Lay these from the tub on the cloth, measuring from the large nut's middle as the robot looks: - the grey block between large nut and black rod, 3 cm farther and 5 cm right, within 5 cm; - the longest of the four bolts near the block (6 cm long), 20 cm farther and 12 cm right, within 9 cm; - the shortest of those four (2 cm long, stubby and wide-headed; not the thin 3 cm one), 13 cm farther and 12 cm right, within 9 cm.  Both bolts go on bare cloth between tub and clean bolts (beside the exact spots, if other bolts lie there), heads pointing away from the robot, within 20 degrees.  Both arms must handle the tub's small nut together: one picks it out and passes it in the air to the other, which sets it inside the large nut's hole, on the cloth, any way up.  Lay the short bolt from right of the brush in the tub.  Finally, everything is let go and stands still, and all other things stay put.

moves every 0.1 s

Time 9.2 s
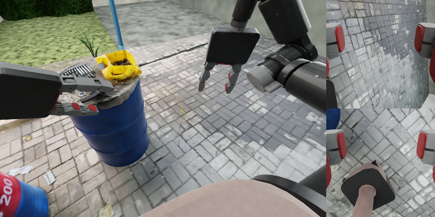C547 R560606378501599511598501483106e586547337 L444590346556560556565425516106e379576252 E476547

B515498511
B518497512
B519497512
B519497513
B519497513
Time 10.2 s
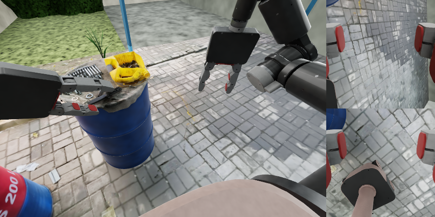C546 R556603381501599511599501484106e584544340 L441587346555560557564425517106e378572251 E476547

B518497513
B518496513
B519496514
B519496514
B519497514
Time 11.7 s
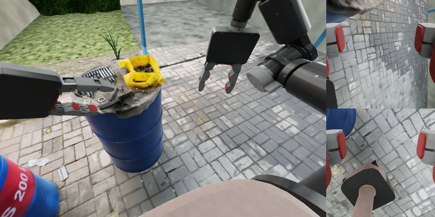C546 R559605380501599511599501485106e587545340 L444589346555560558564425517106e381574251 E476547

B519496513
B519496513
B519496513
B519497513
B519497513
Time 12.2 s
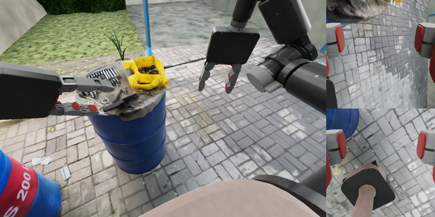C545 R560599383501599511599501485106e588540343 L445583349555560558564425517106e382569253 E476547

B519497513
B519497513
B519497514
B519497514
B519497513
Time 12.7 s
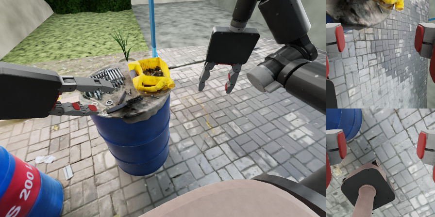C546 R558603382501599511599501484106e586544341 L443587348555560557564425516106e379573253 E476547

B519498513
B519498513
B519498513
B519498514
B519498513
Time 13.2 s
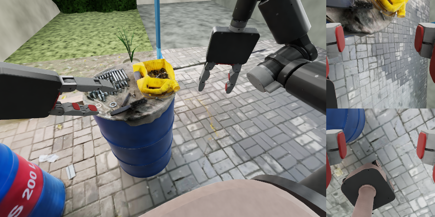C546 R559603379501599511599501484106e586544338 L444587345555560557564425517106e380572250 E476547

B519498513
B519498514
B519498513
B519498514
B519498513
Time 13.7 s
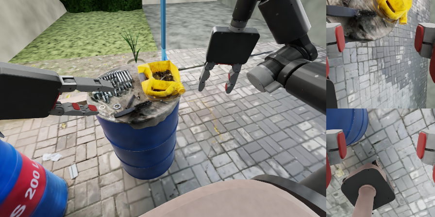C546 R556604381501599511599501484106e584545340 L441588347555560557564425517106e377574252 E476547

B519498513
B519498514
B519498514
B519498513
B519498513
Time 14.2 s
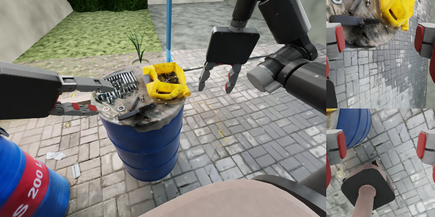C546 R557605380501599511599501485106e585546339 L442589345555560557564425517106e379575250 E476547

B519498513
B519497513
B519497513
B519497513
B519498513
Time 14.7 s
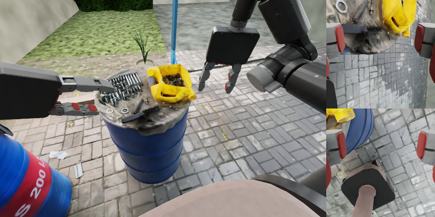C546 R555603383501599511599501484106e582544343 L440587350555560557564425517106e376573254 E476547

B519498514
B519498514
B519498514
B519498513
B519498513
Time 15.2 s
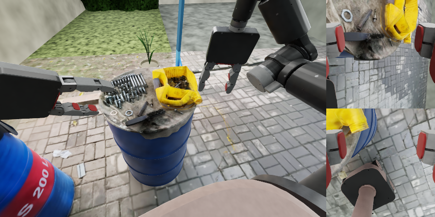C547 R559604380501599511599501484106e587545339 L444588346556560557564425516106e380574252 E476547

B519498513
B519498513
B519498513
B519498513
B519498514
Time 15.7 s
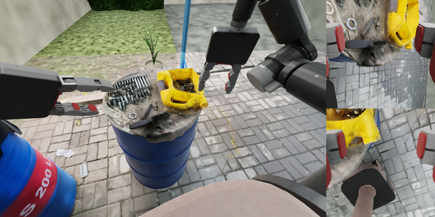C546 R556603383500599511599501485106e584544342 L442587348555560558564425517106e379573252 E476547

B519497514
B519497513
B519497513
B519498513
B519498513
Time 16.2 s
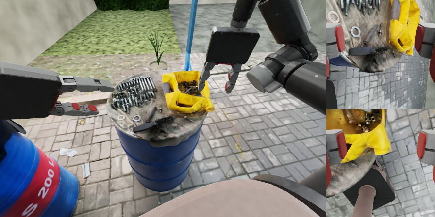C546 R558606381501599511599501484106e586547340 L444590347555560557564425517106e380576252 E476547

B519498513
B519498514
B519498514
B519498514
B519498513
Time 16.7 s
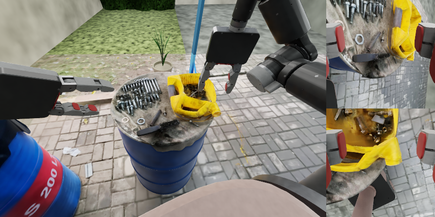C547 R555601380501599511599501484106e583542338 L440585346555560557564425516106e376571251 E476547

B514498510
B509499506
hold
hold
hold
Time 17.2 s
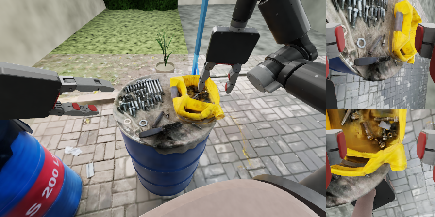C546 R561607376501599511598501483106e588548336 L446591344556560556565425516106e380577250 E476547

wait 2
B506501500
B511503500
B515504500
B518505500
B519505500
B519505501
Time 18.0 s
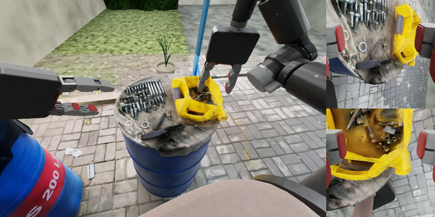C546 R557603381501599511599501484106e585544340 L442587347555560557564425517106e379573252 E476547

B518505500
B518505500
B518505500
B518505500
B519505500
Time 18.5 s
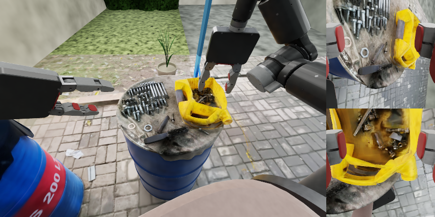C547 R558603381501599511599501484106e586544340 L444587347555560557564425517106e380572252 E476547

B519505500
B519504500
B518504500
B518505500
B518505500
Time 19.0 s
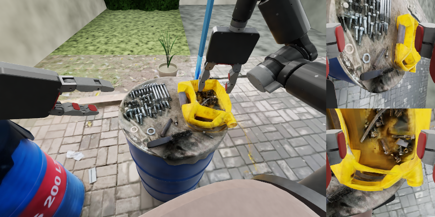C547 R560606381501599511599501484106e588547340 L445590347555560557564425517106e381575252 E476547

B514504500
B509502500
hold
hold
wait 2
R501503500499500500460
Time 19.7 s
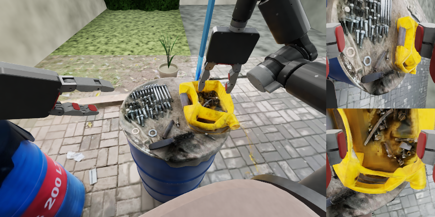C546 R559603380501599511599501484106e587544339 L444587346555560557564425517106e380573251 E476547

R502506500499500500460
R503506500500500500460
R502506500500500500460
R502505500500500500488
R502504500500500500483
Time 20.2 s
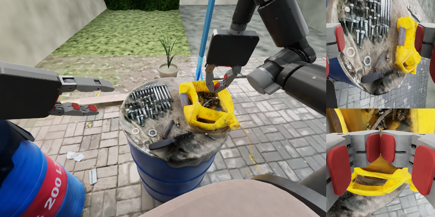C546 R560606380501599511599501484010e588546339 L444587346555560557564425517106e380573251 E476547

R502504500
R502504500
R501503500
R501503500
R501503500
